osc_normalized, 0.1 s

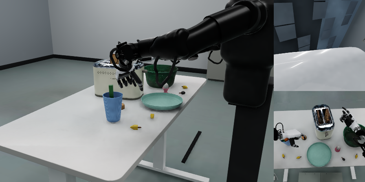R 616 -148 199, 52 48 70, 83 -10 -55, 94, tips -44 97 190, -35 204 195, -49 123 148, -68 130 137, -88 137 128. L 412 151 71, -43 -52 -74, 79 -62 -2, 63, tips 35 98 189, 37 193 199, 43 125 148, 65 130 141, 85 134 133. Camera -102 1095 403, 46 -83 -31, -88 -48 0

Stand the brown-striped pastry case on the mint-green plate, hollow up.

[0.000, 0.000, 0.000, 0.000, 0.000, 0.000, -1.00, 0.000, 0.000, 0.000, 0.000, 0.000, 0.000, 0.000, 0.000, 0.000, 0.000, 0.000, 0.000, 0.000, 0.000, 0.000, 0.088, 0.014, -0.070, 0.117, -0.128, -0.068, -0.21, 0.000, 0.000, 0.000, 0.000, 0.000, 0.000, 0.000, 0.000, 0.000, 0.000, 0.000, 0.000, 0.000, 0.000, 0.000]
